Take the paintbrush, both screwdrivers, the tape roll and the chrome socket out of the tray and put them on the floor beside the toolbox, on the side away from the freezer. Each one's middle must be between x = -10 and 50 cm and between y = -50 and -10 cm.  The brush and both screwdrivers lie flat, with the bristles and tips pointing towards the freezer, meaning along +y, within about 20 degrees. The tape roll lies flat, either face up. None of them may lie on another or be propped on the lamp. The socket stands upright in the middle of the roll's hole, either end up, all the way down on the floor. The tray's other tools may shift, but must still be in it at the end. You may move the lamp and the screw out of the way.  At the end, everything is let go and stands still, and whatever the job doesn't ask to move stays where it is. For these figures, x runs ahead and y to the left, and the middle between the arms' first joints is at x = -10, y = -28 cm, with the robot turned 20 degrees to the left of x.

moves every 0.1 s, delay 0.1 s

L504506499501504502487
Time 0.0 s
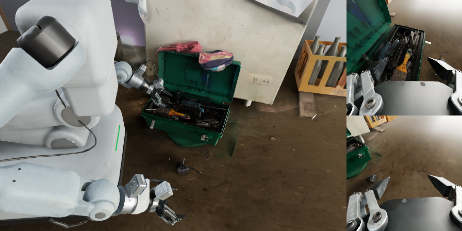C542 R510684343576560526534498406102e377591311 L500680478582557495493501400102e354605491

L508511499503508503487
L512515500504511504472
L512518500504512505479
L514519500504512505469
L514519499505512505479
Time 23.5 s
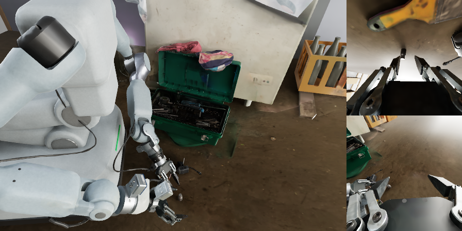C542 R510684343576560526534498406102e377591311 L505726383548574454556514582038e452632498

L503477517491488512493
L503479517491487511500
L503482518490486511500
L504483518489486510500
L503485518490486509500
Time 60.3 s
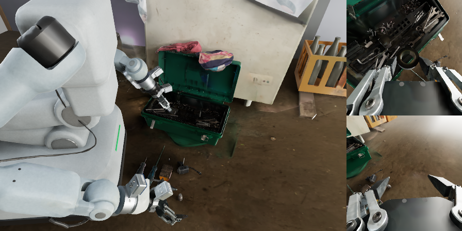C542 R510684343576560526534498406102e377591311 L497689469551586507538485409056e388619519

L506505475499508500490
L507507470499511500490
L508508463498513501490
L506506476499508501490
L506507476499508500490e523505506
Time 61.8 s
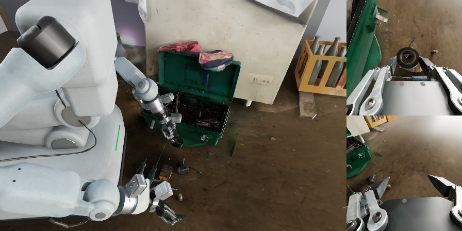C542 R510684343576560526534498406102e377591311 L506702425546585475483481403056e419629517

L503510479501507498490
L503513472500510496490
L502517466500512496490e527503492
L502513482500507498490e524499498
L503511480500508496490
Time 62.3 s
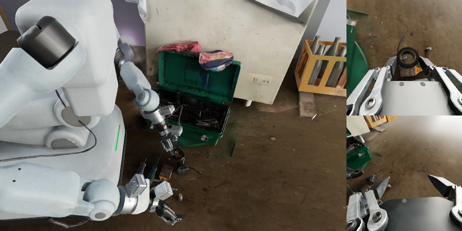C542 R510684343576560526534498406102e377591311 L507708412546583468466483407056e431630514

L502514473500510494490
L500517467500511494490
L501518468500511493490
L502518469500511492490
L500518471501510493490
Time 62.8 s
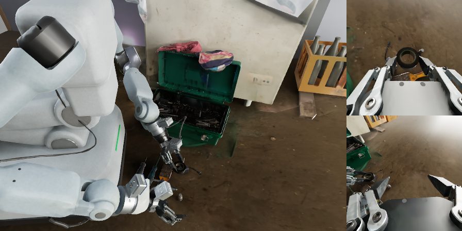C542 R510684343576560526534498406102e377591311 L508714397549577459448487415056e439632509

L500518471501510493490
L500516472500510492490
L500515478500508493490
L500513485500506495490
L501510487500504496490
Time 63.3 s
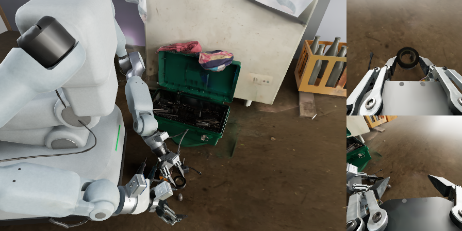C542 R510684343576560526534498406102e377591311 L508720383551570450434495425056e445634501

L501508489500504496490
L500506490500504497490
L501506493500503497490
L501504493500502498490
L499505494500502498490
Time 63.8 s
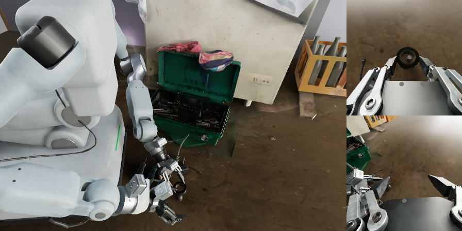C542 R510684343576560526534498406102e377591311 L508723377552567447429499429056e447635497

L501504494500502498490
L500505494500502498490
L501502495
L500502498
hold
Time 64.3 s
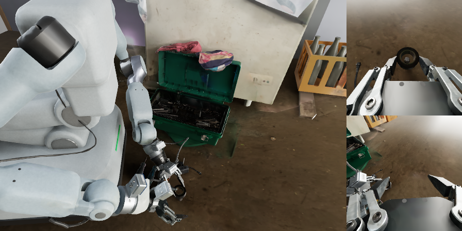C542 R510684343576560526534498406102e377591311 L508725375553565446428501431056e447635494

hold
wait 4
L502506498
L504513496
L504518498
L502518502
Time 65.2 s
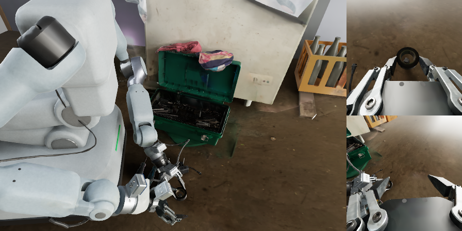C542 R510684343576560526534498406102e377591311 L509727373553565445427501431056e448636492

L500516503
L499510502
L498508501
L498508500
L498509500
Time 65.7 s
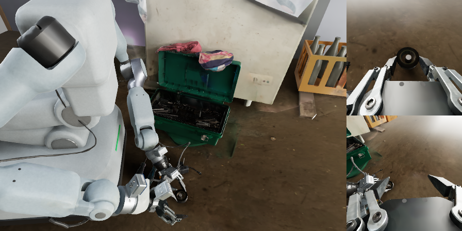C542 R510684343576560526534498406102e377591311 L510733373553565445428501431056e448636489

L498510501
L498509501
L497508501
L497505500
L498503501
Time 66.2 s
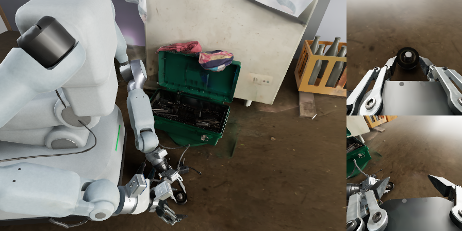C542 R510684343576560526534498406102e377591311 L510736373553565446428501431056e448637487

L498501500
hold
hold
hold
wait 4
L500500500500500500517
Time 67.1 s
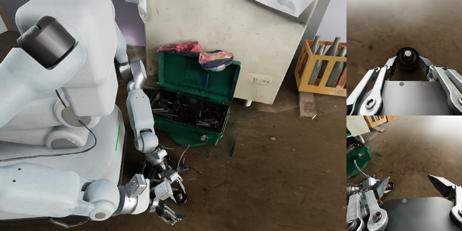C542 R510684343576560526534498406102e377591311 L509737373553565446428501431056e448637487

L500500500500500500517
L500500500500500500515
L500500500500500500505
hold
hold
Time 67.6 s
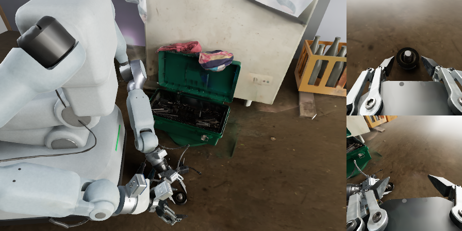C542 R510684343576560526534498406102e377591311 L509737373553565446428501431071e448637487

hold
L500487501
L500474501
L498461504497500499500
L496454506496500498500
L492459509496500498500
L492462504495500498500e488495523
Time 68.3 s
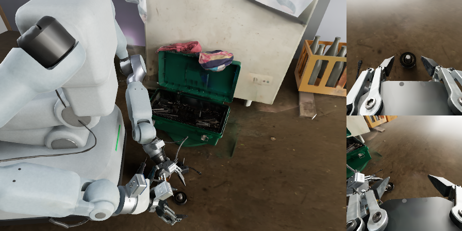C542 R510684343576560526534498406102e377591311 L507723377554563444427501431071e447635497

L495479503e490498513
L498492501
hold
hold
L501501502
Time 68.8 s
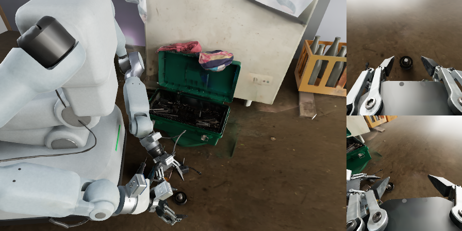C542 R510684343576560526534498406102e377591311 L505715377554561442427500431071e444634502

L501501502
hold
hold
hold
hold
hold
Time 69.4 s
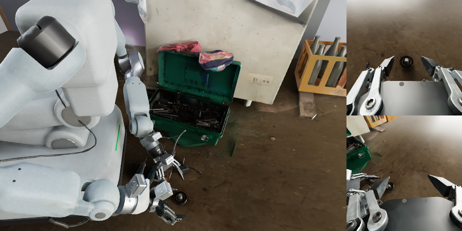C542 R510684343576560526534498406102e377591311 L506715377555561442427500431071e444634502

hold
hold
hold
hold
hold
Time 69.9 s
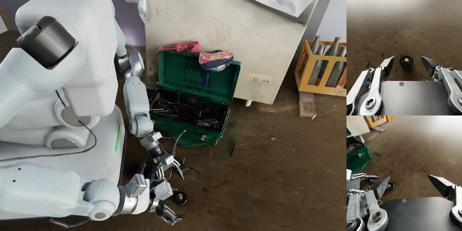C542 R510684343576560526534498406102e377591311 L506715377555561442427500431071e444634502

hold
hold
hold
hold
hold
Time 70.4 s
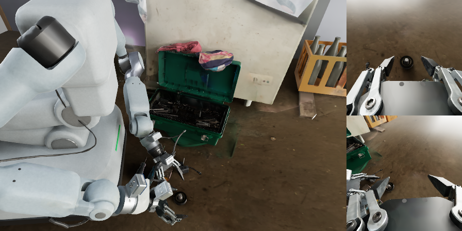C542 R510684343576560526534498406102e377591311 L506715377555561442427500431071e444634502

done
